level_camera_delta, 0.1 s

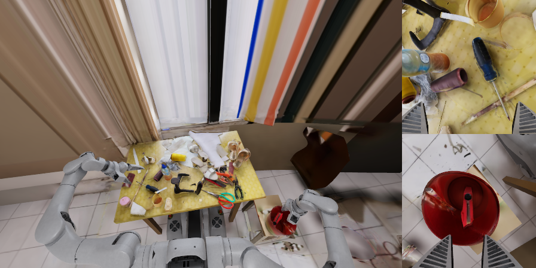R 535 1088 329, 11 98 15, -81 0 59, 42. L -470 948 530, 37 89 25, -66 45 -60, 119. Camera 1121, -2 72 69, 100 3 0

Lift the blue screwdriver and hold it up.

R500500500500500500501 L513507504492496499500
